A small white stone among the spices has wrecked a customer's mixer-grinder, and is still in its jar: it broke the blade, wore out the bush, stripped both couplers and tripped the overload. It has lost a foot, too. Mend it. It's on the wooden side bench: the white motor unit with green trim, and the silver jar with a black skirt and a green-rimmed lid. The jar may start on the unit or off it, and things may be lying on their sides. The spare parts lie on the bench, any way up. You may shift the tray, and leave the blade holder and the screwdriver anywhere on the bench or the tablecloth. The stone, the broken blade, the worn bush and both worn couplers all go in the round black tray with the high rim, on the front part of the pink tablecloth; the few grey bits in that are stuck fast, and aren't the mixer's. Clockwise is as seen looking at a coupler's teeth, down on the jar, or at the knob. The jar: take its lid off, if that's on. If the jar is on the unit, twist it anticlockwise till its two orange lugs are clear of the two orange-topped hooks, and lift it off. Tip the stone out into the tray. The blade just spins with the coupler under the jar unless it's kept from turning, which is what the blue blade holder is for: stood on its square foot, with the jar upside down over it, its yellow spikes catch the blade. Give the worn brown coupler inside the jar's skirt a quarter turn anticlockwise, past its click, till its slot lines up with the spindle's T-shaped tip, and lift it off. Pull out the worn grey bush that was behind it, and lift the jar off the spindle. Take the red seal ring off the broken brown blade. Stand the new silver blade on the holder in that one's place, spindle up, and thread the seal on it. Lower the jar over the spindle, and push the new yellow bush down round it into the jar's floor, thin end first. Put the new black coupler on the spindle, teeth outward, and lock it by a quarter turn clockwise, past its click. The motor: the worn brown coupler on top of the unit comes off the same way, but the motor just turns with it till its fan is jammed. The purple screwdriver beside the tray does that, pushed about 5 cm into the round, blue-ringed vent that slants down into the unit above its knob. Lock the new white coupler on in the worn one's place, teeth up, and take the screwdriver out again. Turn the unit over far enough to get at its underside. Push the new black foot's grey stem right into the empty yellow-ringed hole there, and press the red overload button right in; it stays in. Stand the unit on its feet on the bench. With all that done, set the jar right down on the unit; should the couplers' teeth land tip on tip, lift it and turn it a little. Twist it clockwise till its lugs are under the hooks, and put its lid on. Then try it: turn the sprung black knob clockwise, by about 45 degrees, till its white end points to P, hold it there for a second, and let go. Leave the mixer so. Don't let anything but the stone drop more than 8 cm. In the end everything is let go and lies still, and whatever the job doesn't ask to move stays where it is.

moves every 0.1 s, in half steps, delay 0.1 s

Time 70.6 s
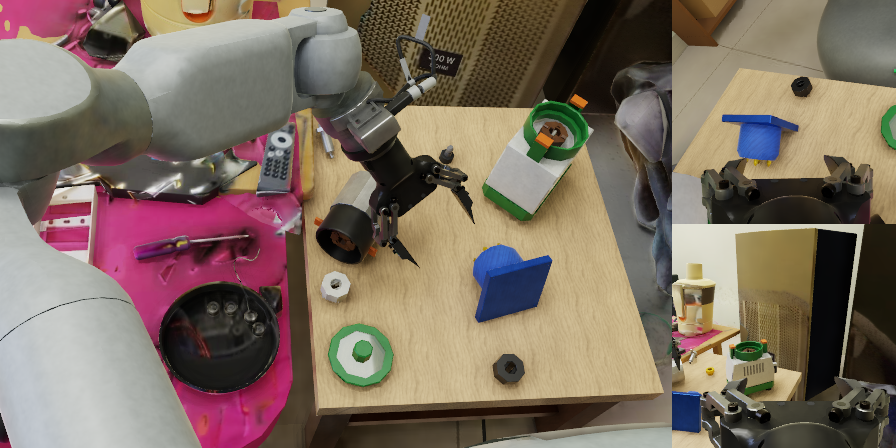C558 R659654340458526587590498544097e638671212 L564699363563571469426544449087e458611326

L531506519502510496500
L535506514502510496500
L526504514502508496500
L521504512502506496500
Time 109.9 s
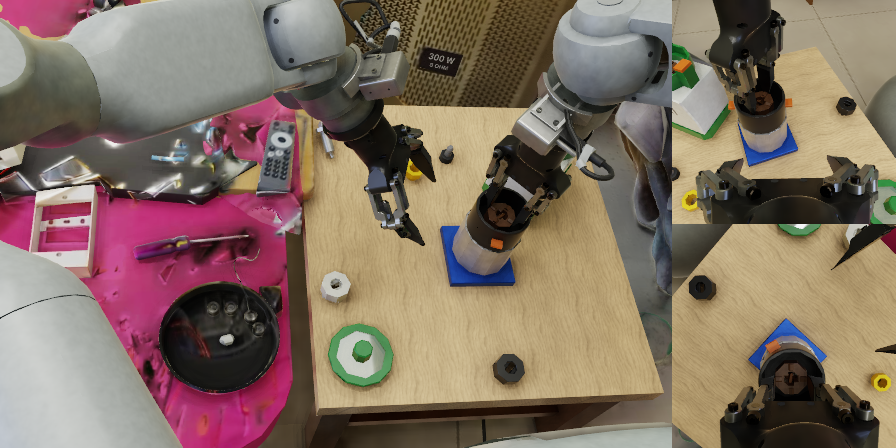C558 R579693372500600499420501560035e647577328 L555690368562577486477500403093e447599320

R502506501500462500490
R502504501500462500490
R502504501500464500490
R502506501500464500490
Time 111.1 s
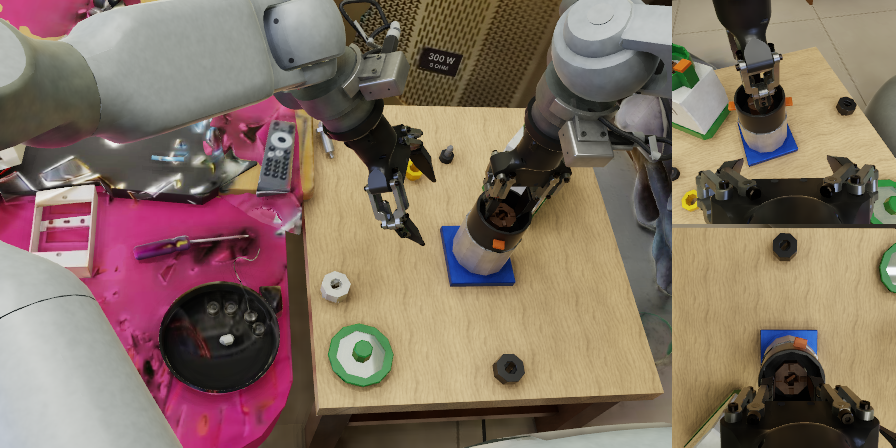C558 R579693372501600499401501484035e647577328 L555690368562577486477500403093e447599320

R502506501500464500490
R502504501500464500490
R502504501500466500490
R502506501500466500490
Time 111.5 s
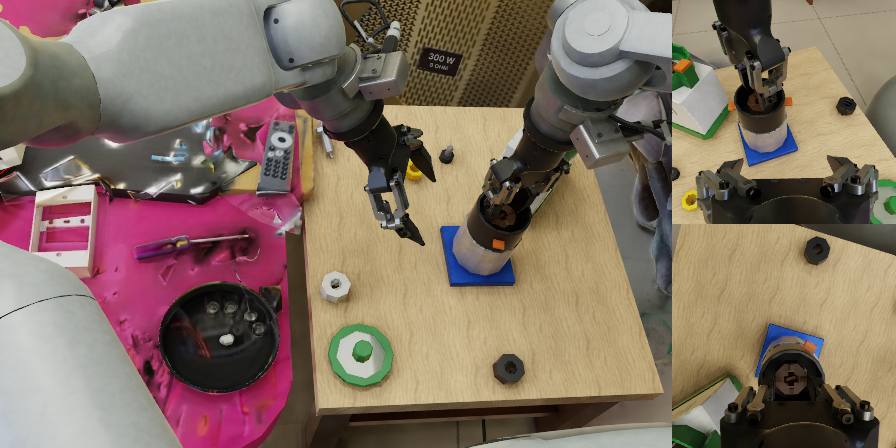C558 R577693372498600500410498456035e641571327 L555690368562577486477500403093e447599320

R514510498500462496490
R517510497500462496490
R513508500500464496490
R510506498500464496490e464476497
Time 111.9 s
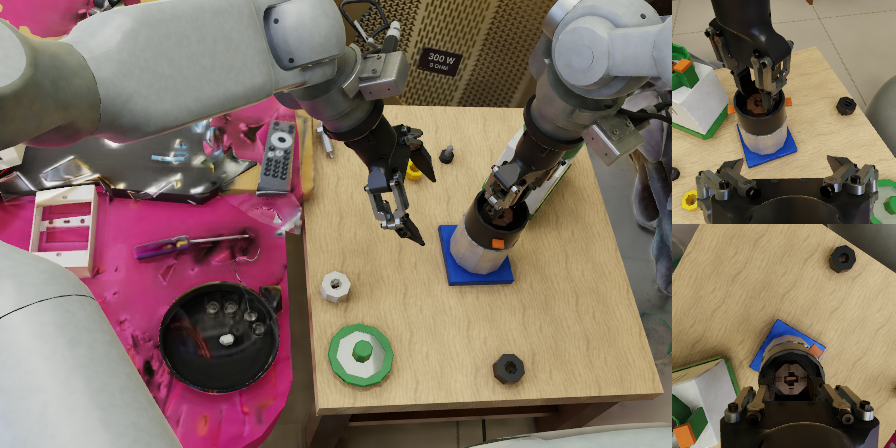C558 R578693372499600500424499435035e630558326 L555690368562577486477500403093e447599320

R509506500502478496490
R509506500501494498490
R507506499
R507506499
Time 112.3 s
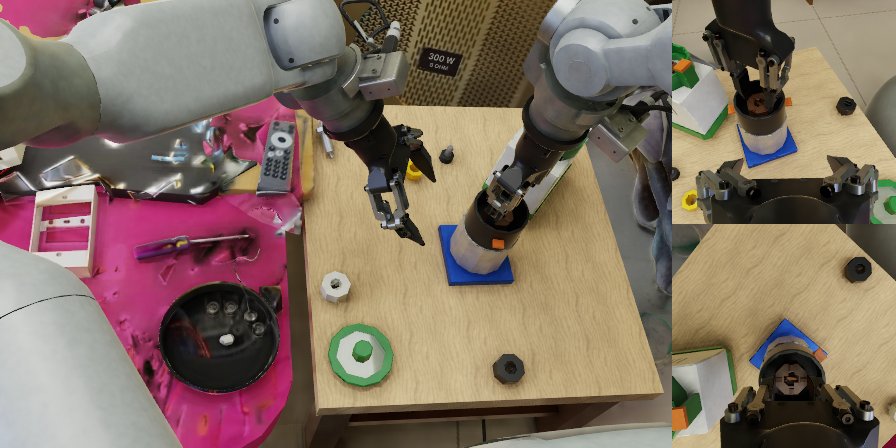C558 R578693372500600500430500428035e627555325 L555690368562577486477500403093e447599320

R507506499
R507506499
R507506499
R507506499
R507506499
R507506499
R507506499
R507506499
R507506499
R507490499
R504476500
R501448498e462444467
R499430497e446426455
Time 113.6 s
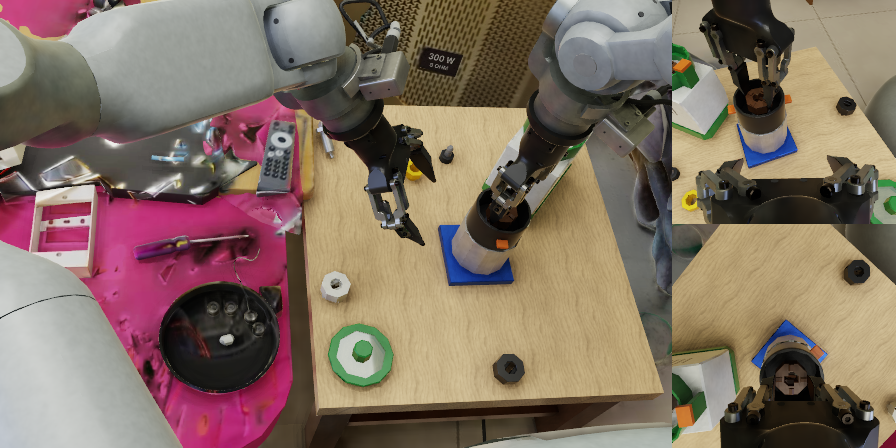C558 R578688371499600499430499429035e626551322 L555690368562577486477500403093e447599320

R496440476502498501490
R489460448501500503490
R484470431497500505490e489454453
R473476435497498505490e479456455
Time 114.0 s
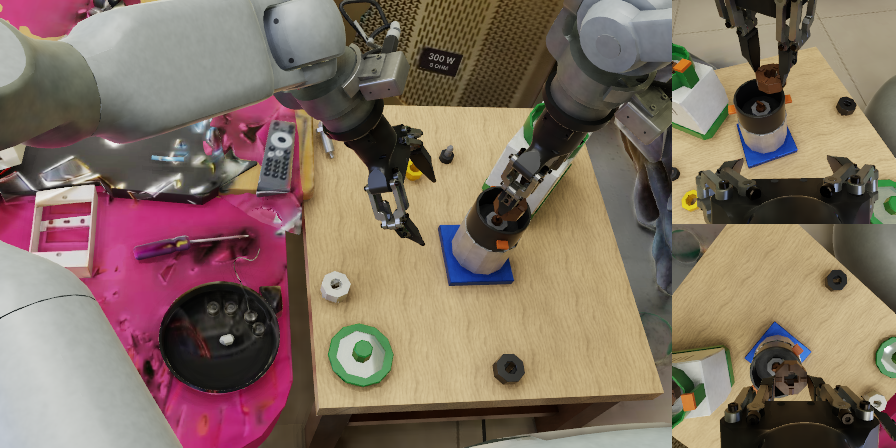C558 R575677364496600500430497429035e621540314 L555690368562577486477500403093e447599320

R468484437497498505490
R462488434499498506490
R475492460
R467500461498498504490
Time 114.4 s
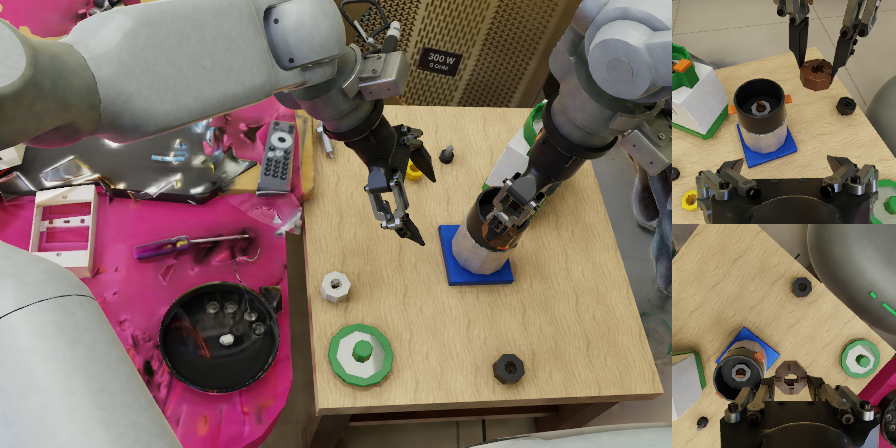C558 R569674353493600500430495429035e618534307 L555690368562577486477500403093e447599320

R452502456499500506490
R443500447499498506490
R466500464
R463506470500498504490e505508509
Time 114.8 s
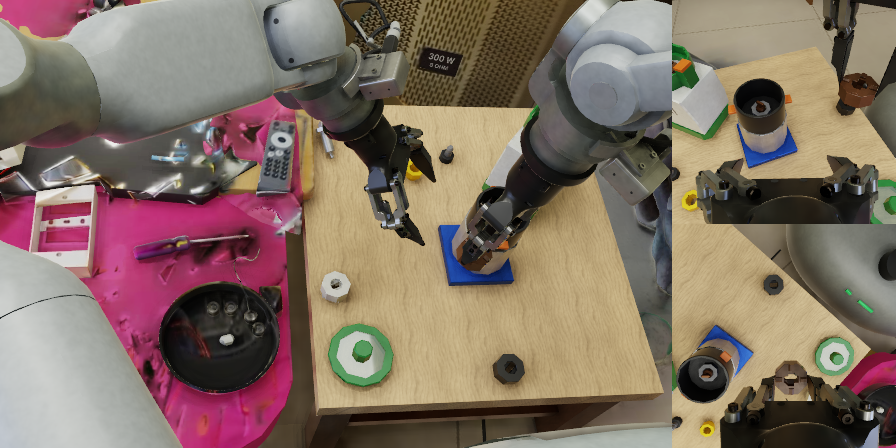C558 R560675346489599499430492429035e615533306 L555690368562577486477500403093e447599320

R448510465499498506490e508514517
R435512450498498510490
R459506470
R461512469498498504490e504518524
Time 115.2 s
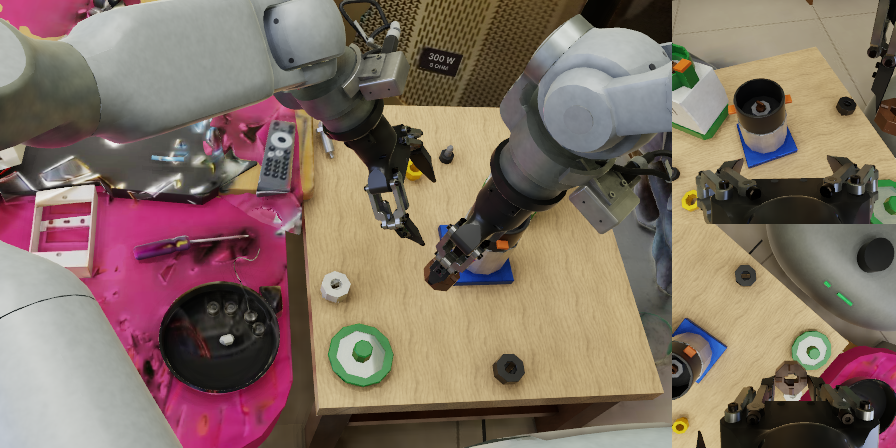C558 R551676340484599499431488429035e615535308 L555690368562577486477500403093e447599320

R446516469500498504490e504528535
R430516457498498508490
R455508473497498505490
R459514474498496504490e504530535
